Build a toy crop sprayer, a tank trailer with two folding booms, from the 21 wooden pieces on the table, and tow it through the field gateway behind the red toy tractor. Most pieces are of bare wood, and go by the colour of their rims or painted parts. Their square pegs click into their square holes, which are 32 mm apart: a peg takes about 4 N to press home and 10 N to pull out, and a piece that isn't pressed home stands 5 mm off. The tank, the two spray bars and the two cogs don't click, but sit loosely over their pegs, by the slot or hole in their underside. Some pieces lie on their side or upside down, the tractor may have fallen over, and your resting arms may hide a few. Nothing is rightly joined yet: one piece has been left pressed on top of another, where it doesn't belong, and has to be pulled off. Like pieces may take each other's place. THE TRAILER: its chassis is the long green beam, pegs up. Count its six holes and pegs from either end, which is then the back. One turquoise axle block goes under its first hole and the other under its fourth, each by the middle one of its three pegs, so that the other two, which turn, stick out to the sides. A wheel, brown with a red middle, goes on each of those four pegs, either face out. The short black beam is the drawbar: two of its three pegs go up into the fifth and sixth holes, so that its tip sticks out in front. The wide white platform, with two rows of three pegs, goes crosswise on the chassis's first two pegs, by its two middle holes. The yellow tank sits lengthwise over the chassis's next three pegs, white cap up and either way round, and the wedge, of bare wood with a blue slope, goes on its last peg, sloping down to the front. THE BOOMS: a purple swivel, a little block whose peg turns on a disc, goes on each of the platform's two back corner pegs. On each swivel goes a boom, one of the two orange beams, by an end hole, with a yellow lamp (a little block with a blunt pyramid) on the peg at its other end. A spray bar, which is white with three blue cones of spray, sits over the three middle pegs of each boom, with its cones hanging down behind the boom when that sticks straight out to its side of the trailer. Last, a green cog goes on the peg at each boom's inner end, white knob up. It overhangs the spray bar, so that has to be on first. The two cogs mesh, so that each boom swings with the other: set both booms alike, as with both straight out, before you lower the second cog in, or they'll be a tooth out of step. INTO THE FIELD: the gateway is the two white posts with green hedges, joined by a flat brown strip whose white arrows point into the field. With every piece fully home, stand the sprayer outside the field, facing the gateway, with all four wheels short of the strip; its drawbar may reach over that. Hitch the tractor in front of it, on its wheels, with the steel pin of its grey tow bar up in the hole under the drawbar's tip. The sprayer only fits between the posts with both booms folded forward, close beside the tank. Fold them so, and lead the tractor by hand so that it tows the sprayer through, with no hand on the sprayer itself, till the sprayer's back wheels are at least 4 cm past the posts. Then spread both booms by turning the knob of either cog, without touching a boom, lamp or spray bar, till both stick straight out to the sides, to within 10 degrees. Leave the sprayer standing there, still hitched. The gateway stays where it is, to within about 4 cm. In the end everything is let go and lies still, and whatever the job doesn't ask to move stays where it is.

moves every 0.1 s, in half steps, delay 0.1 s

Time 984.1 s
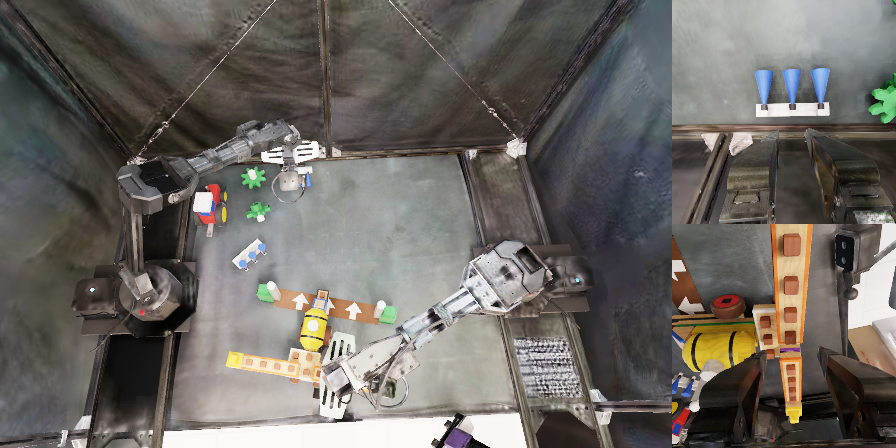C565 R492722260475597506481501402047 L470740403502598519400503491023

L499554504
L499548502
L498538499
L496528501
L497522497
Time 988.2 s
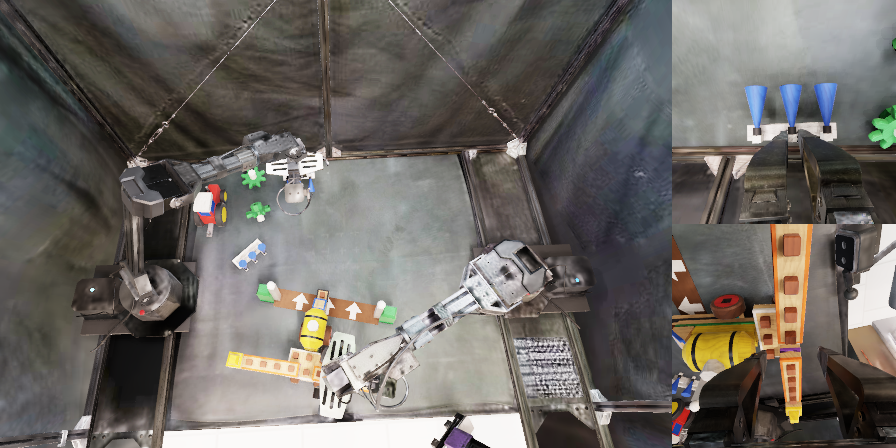C565 R492722260475597506481501402047 L473742392499599517401501489007

L516490352
L505492354
L493496365
L487498378
L485498409502502501493
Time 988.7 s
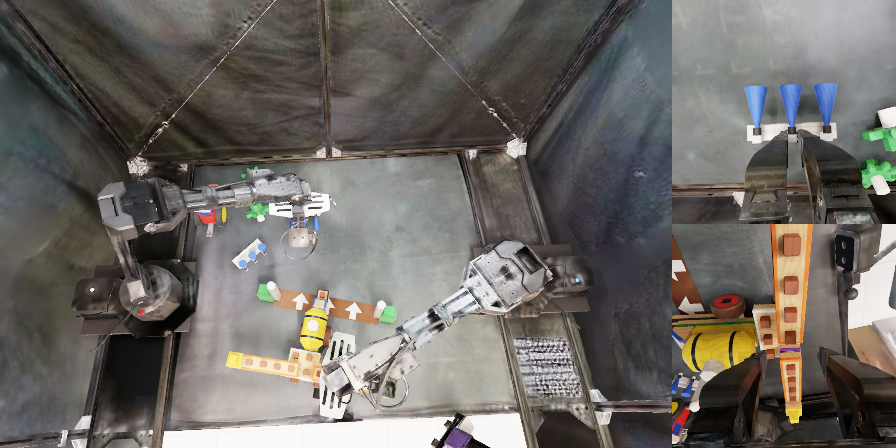C565 R492722260475597506481501402047 L477742362500599516400501491007

L484500434
L486500464
L492502480
L494500492
L494500492
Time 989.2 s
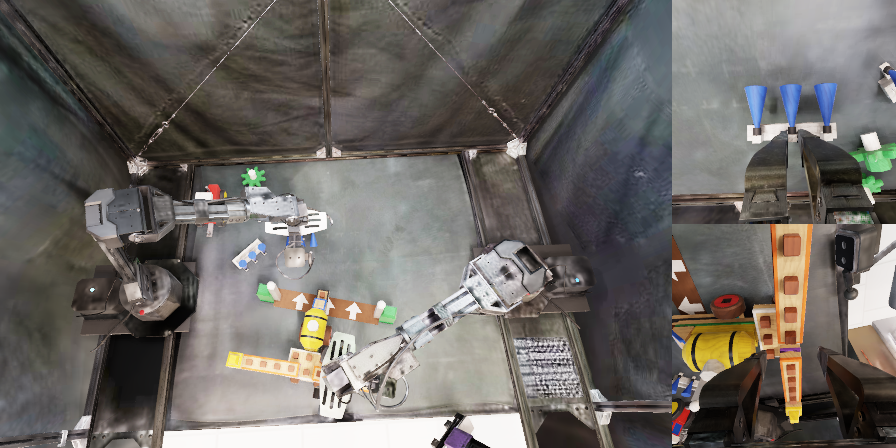C565 R492722260475597506481501402047 L475741352499599517400501492007

L495500490
L495500490
L498500493
L499500496
hold
hold
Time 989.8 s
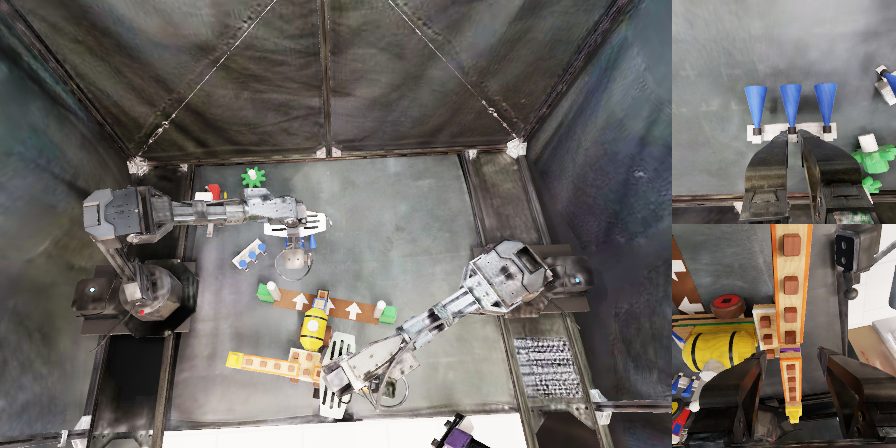C565 R492722260475597506481501402047 L475741351499599517400501492007

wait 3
L500510500
L500520500
L499532502
L498542499
L498542499
L496538499
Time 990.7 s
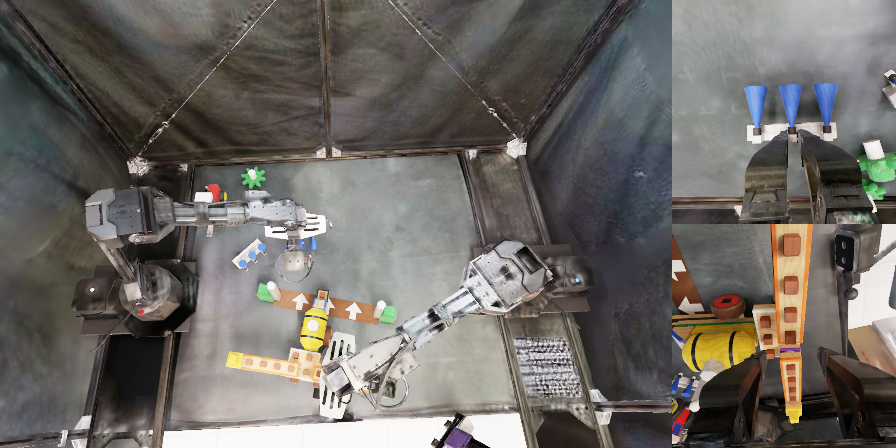C565 R492722260475597506481501402047 L475745351501598518400503492007

L496526501
L496520499
L494516498
L496514501
L496514501
L494514498
